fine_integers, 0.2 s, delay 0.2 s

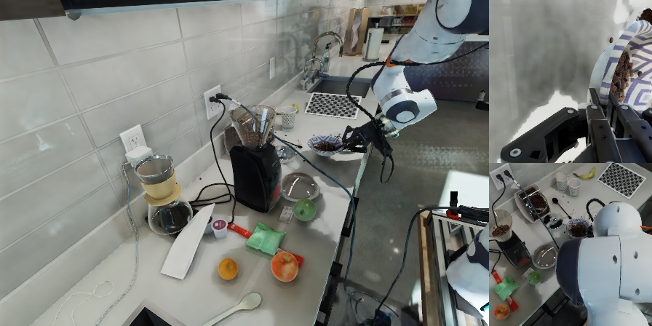R 409 -423 73, 73 1 -68, 68 1 73, 11. Camera 313 533 609, 42 -72 -55, -88 -47 -6
40883,-42262,7313,17293,17505,7593,1076

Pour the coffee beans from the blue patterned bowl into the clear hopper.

40875,-42625,7287,17629,17429,7232,1062
